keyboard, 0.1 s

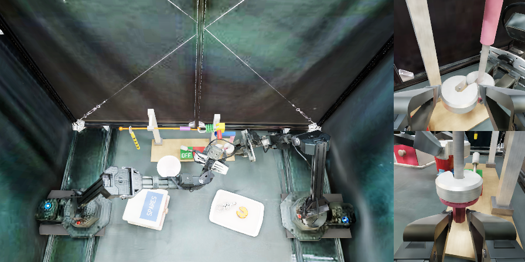R 173 1199 494, -96 20 -19, -19 0 98, 16. L 116 1123 471, 42 37 83, 89 1 -46, 49. Camera 1242, 2 89 45, 100 -2 0

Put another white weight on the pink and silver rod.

R> x14 L> d8 f1 w3 e1 x13
